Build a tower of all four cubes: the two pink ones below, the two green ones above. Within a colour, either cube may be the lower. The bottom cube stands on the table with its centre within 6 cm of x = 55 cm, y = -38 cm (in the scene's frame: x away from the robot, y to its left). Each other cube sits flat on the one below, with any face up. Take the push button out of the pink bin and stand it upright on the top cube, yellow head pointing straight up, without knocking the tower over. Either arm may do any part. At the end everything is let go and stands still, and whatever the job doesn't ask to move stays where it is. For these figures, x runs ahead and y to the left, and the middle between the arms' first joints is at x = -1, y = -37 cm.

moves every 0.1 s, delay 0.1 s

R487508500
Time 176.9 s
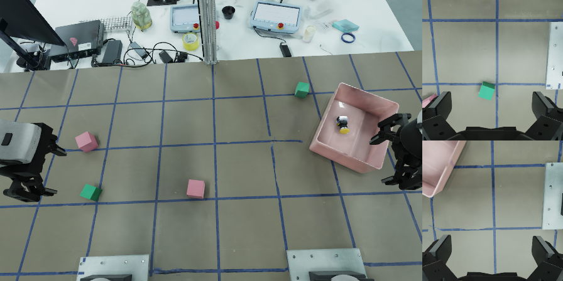C566 R589625287500600499498499400085e590538170 L403624284502600501502501400085e404541165

R473516501
R455528502
R447534503500502500500
R443536503
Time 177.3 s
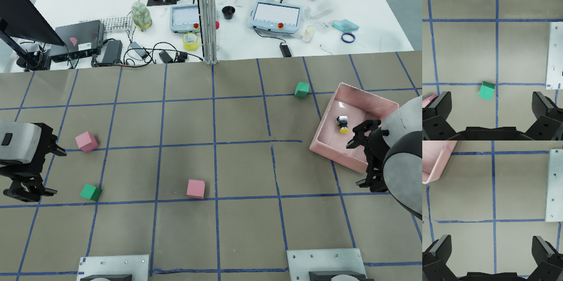C566 R576633287500600499498499400085e590536174 L403624284502600501502501400085e404541165

R444535503500502500500
R444534504
R443535504501502500500
R442535504
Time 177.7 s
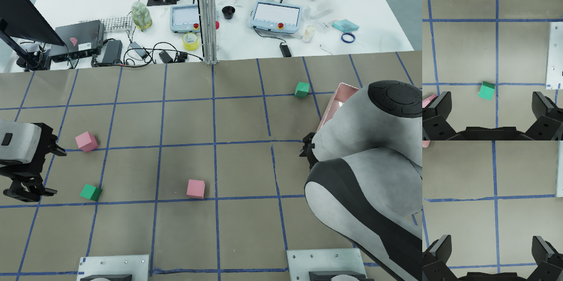C566 R552648288500600499496499400085e587532188 L403624284502600501502501400085e404541165

R443534504500502500500
R443534504
R443534505500502500500
R443535504
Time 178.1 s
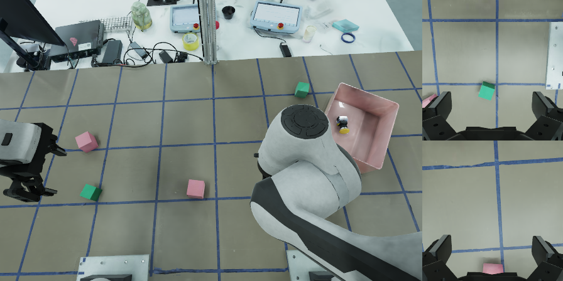C566 R528663289499600499493499400085e580532209 L403624284502600501502501400085e404541165

R444535505500502499500
R444535505
R443535506501502500500
R444535505501503500500
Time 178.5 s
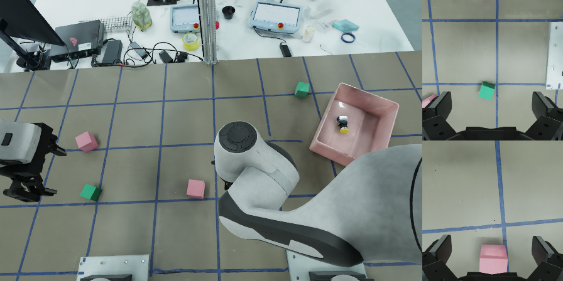C566 R503678290499600499491499400085e571539233 L403624284502600501502501400085e404541165

R446537504
R450540505
R454543506
R471537505
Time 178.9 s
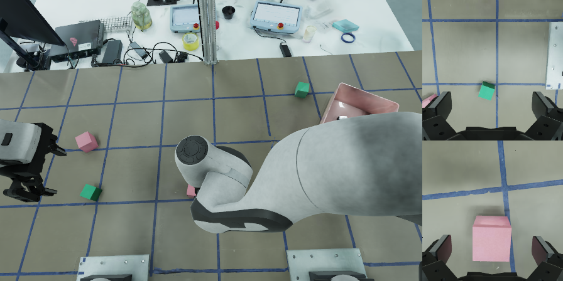C566 R481694290499600499489499401085e558552249 L403624284502600501502501400085e404541165

R484530505
R497513504
R499503502
hold
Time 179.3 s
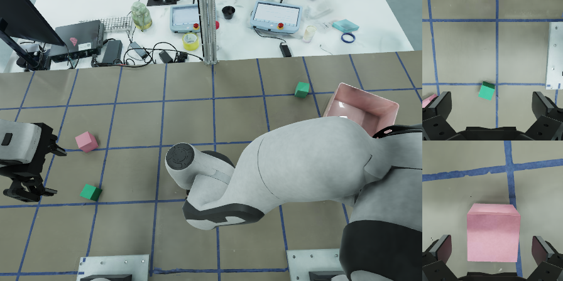C566 R475704291499600499489499401085e550561255 L403624284502600501502501400085e404541165

hold
hold
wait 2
R501508499500502500500
R501516498500503500500
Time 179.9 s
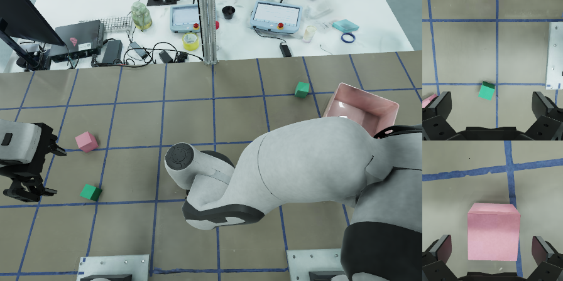C566 R475704291500600500488500401085e550561255 L403624284502600501502501400085e404541165

R499523499
R498524501
R498518503
R499515501
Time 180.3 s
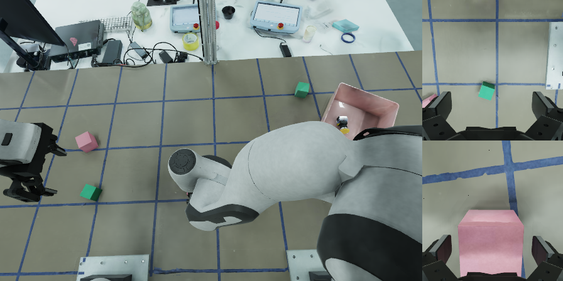C566 R476713291500600499486499401085e547566256 L403624284502600501502501400085e404541165

R499507501
R498502501
R498499501
hold
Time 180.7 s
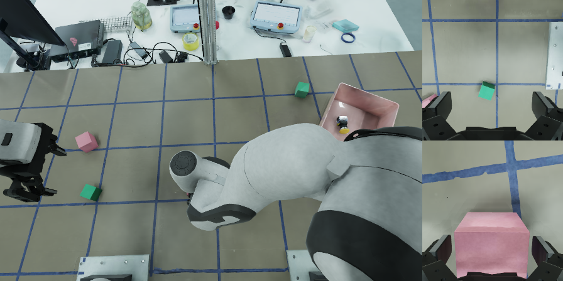C566 R475715291500600500486500401085e546568257 L403624284502600501502501400085e404541165

hold
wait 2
R500500500500500500460 L493510509
R500499500500500500460 L485521518500498500500
R500500500500500500460 L474537531499494500500
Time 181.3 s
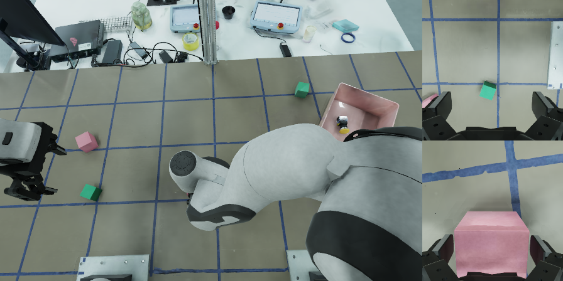C566 R475715291500600500486500401076e546568257 L401626286502600501503501400085e404539168

R500500500500500500460 L470543537499491500500
R500491500500500500460 L468544541500490501500
R501482501500500500460 L468543540500490501500
R505472511500500500460 L468543540500490501500
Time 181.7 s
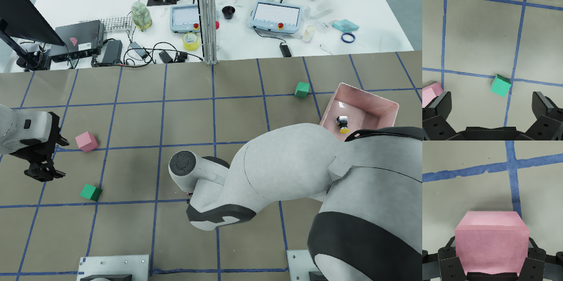C566 R475713291500600500486500401054e546567257 L389644300502600501516500401085e403533192

R510470520500499500460 L468543540500490501500
R515481534499494500490 L469544541500490500500
R516490539499489500490 L470544540499490500500
R515498544499487500490 L468544541499490500500
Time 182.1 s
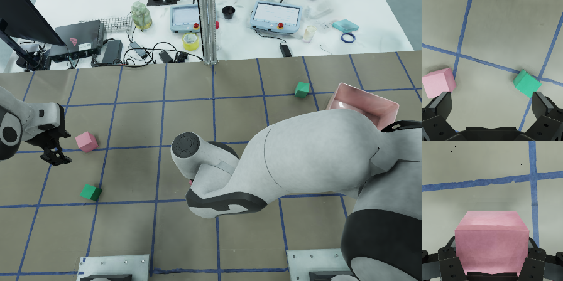C566 R480703302500600501492501400054e553562257 L375663316501600501531500405085e399535221

R515501543499487500490 L469543541500489500500
R514504542499488500490 L470545540500489500500
R515505543499488501490 L470547538499490500500
R513505539500490501490 L473548536499492500500
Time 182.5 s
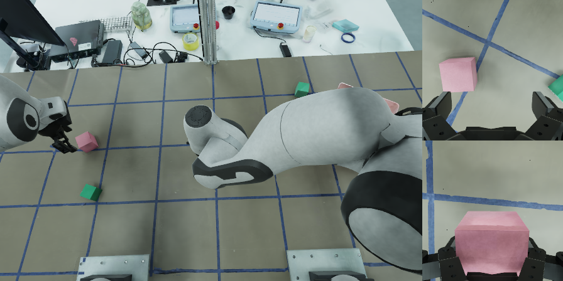C566 R487704320500600500511500401054e558567264 L362683332500600500547500412085e393547246

R511505535500492500490 L475548533500494500500
R507503524500495500490 L485540521500497500500
R505502518 L493531512
R502501508 L500513505
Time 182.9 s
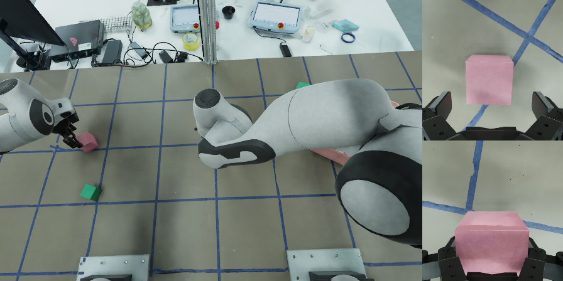C566 R492705333500600500520500402054e561572269 L353701343500600499553500415085e388562262

R500501502 L500503502
R498501499
hold
hold
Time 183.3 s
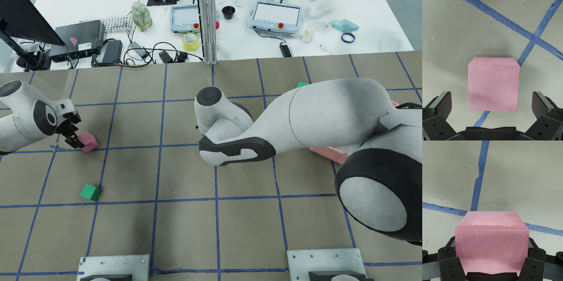C566 R492706334500600500521500402054e561573270 L353703344500600500553500415085e388564264

hold
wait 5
R503503508 L502507501500501500500
R506507516 L504515501500503500500
R508516519 L503525502
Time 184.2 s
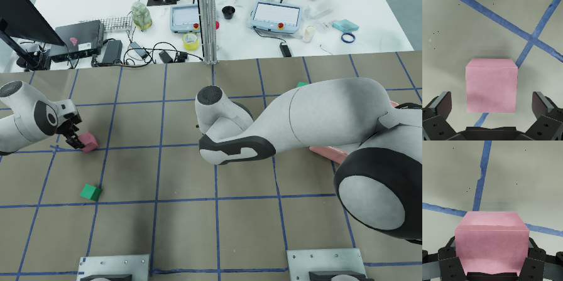C566 R493706336500600500521500402054e561574271 L354705344500600499552499414085e387565265

R506521516 L499528503
R501518507 L498522503
R499512503 L499516503
R499507500 L500507502
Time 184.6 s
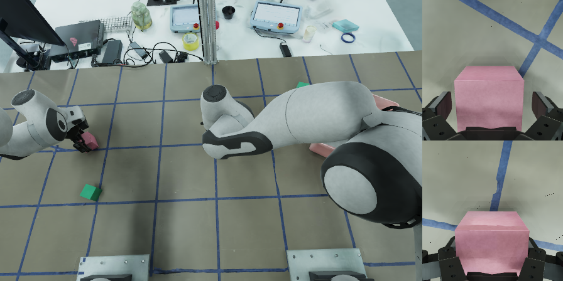C566 R495714341499600499521500402054e561581274 L354715344500600499551499414085e386570268

R500506501 L499503502
R500504502
hold
hold
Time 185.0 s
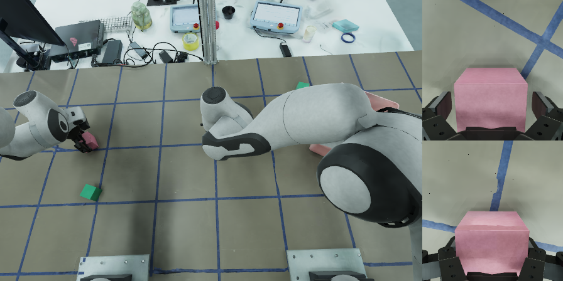C566 R495715341499600500521500402054e561582274 L354716344500600500551499414085e386571269

hold
R500501500500500500531 L500500500500500500460
R500501500500500500531 L500500500500500500460
R500500500500500500531 L500500500500500500460
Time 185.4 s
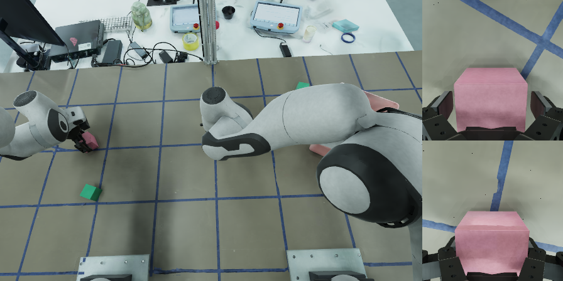C566 R495716341499600500521500402058e560582274 L354716344500600500551499414077e386571269

R500498500500500500523 L500501500500500500460
R500483500500500500513 L502486500500500500460
R501470499 L505470500500500500460
R516459507499499499500 L528460498500501500460
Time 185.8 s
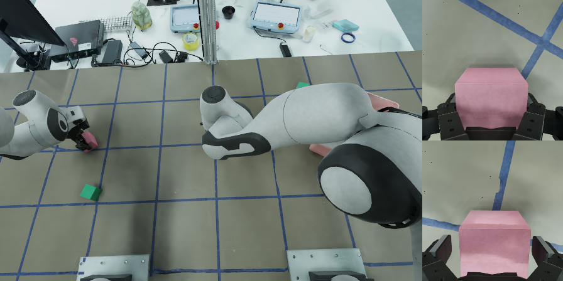C566 R495712342499600500521501402085e561580274 L354713345500600500551500414054e387570268

R532459516499496499500 L548461496500502500460
R549475528499489499500 L564478495500503501490
R554489530500483498500 L564487496500504501490
R554499531500482497500 L561493496500505501490
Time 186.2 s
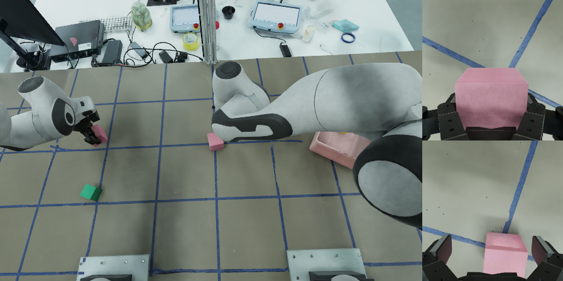C566 R510698351502600501532500405085e569572272 L376700344501600500547500412054e396559261

R552499533501481497500 L562493497500505501490
R553498535501481497500 L564493497500505501490
R553499534502481497500 L564494497500504501490
R553500534502481497492 L562494497500504500490
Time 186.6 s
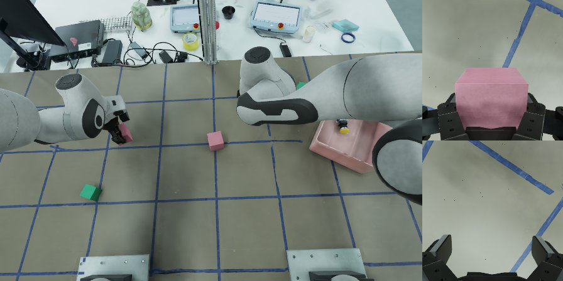C566 R534698366506600504558500418085e579574275 L404697343500600500539500408054e407556259

R552500534502481498492 L562494498500505500490
R553500535502481498495 L563493498500505501490
R554500535502481498500 L564494498500505501490
R552500535502481499500 L563494498500505501490
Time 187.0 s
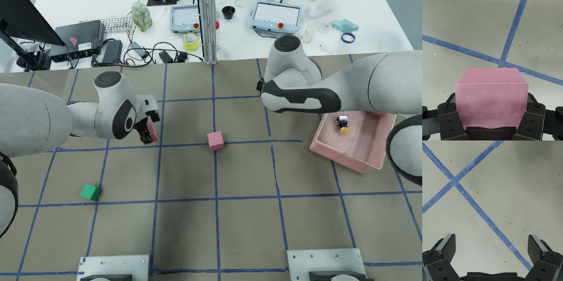C566 R558698381509599510579499438077e588578278 L432695343501600500532500405054e416555257

R551500535503481499500 L561496499500504500490
R552501536503481499500 L562496500500504501490
R552502535503482499500 L564495500499505501490
R548508534502486500500 L562495500499504501490
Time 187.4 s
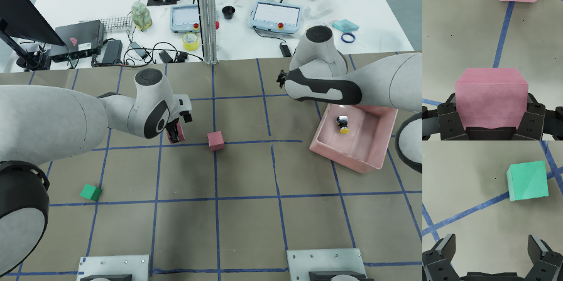C566 R581698396508598517593499463077e598587281 L460693341501600500525500403054e426557256

R547513532501489500500 L559495501500503501490
R530519522500494501500 L543497501
R515521514 L532498500
R501511505 L511499502
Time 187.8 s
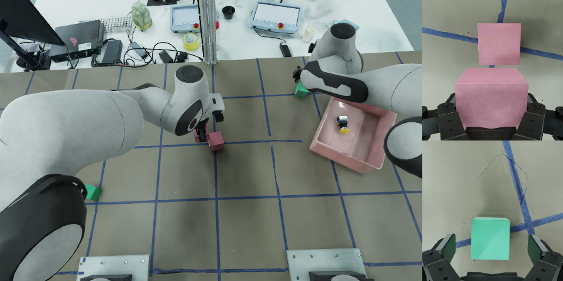C566 R598705407506598520597500475077e604601284 L483691341500600500521500402054e434562257

R499501502 L500500502
R500495500 L496500501
R500498499
hold
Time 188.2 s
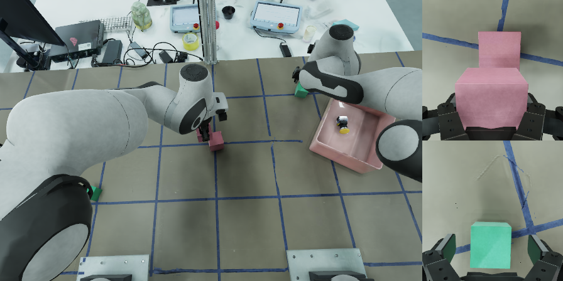C566 R598706408506598520597500475077e603605284 L484691342500600500521500402054e435563257

hold
hold
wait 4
R499506496500502500500 L511503499
R498513493500503500500 L522505499
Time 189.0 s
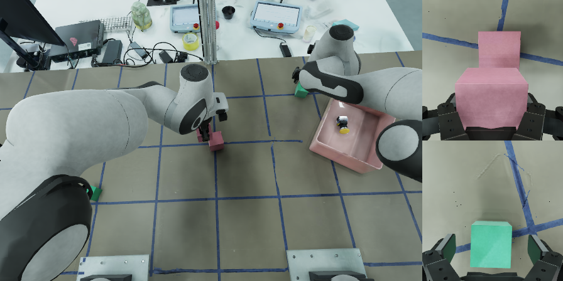C566 R598707407505598519597500475077e603605284 L485691341500600500521500402054e436563257

R498520495 L529513500
R500522499501502499500 L527520501
R500519502 L513521503
R500515503 L504517503
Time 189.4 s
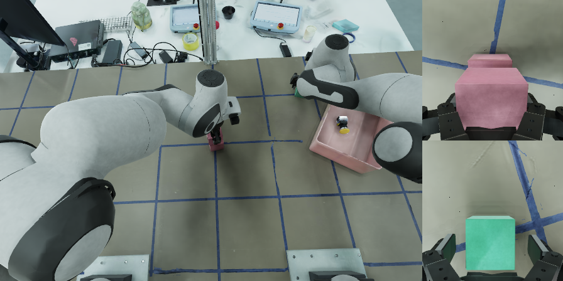C566 R598715405505598519596500472077e603608284 L495697340499600500521500402054e440568258

R500506503 L499510503
R501501502 L500508502
L501505501
L501504501
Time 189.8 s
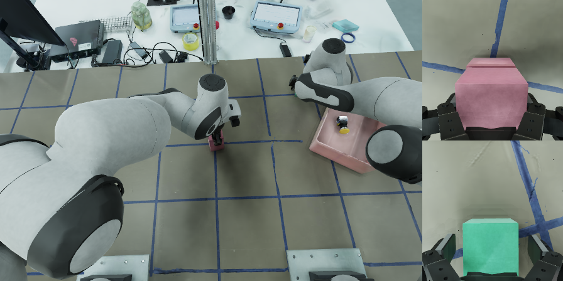C566 R598717406506598520596500471077e602611285 L495700341499600500521500402054e441571260

L501503501
L501503501
L501503501
L501503501
L501503501
L501503501
R500500500500500500460 L501503501500500499531
R500500500500500500460 L501503501500500499531
R500500500500500500460 L501502501500500500531
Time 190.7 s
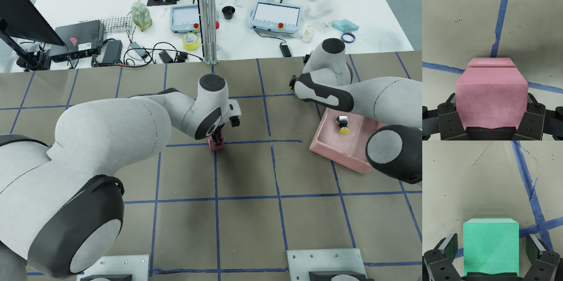C566 R598717406506598520596500472068e602611285 L495700341500600500521500402058e441571260

R500501500500500500460 L501500500499500500524
R499488500500500500460 L501483501500500500515
R498475499500500500460 L500470500500500500505
R486462488499499500460 L481461491
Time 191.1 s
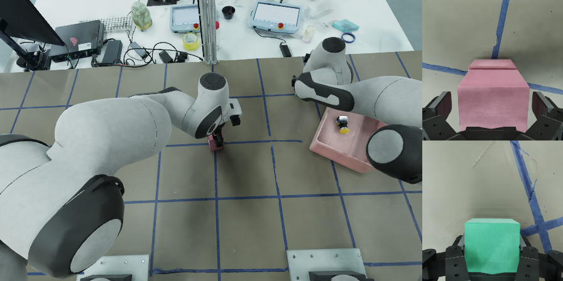C566 R598715406506598520596500472043e602608284 L496698342500600500521500402085e440569259

R475460477499499501460 L463463482499501500500
R463468467500496501490 L443482475499505500500
R460475464500493501490 L439496474500507499500
R458482461500493501490 L439507472500508499500
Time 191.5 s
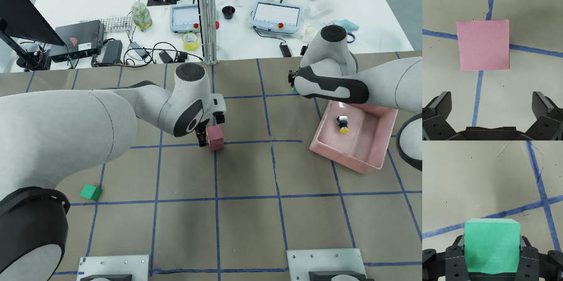C566 R586699397506598520597499476043e601588281 L479686335499600499516499401085e432556252

R458482462500493500490 L441507473501508499500
R457483462501492500490 L441504473501508499500
R456485463500492500490 L440505473500508499500
R458485463500493501490 L440506473500508500500
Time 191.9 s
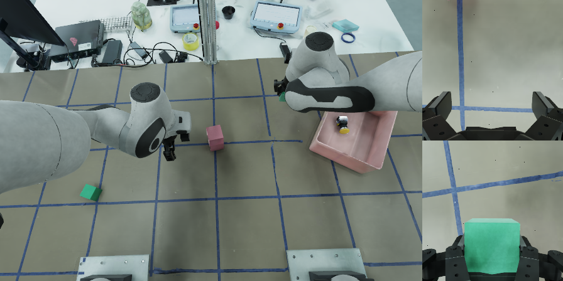C566 R567692382503598520599499488043e598572274 L453689324500600499504499400085e421547246

R458484463500493501490 L441506475501508500500
R457484463501493500490 L441506473501508500492
R457485462500493500490 L440506473500508499492
R457485463500492500490 L439506474500508499494
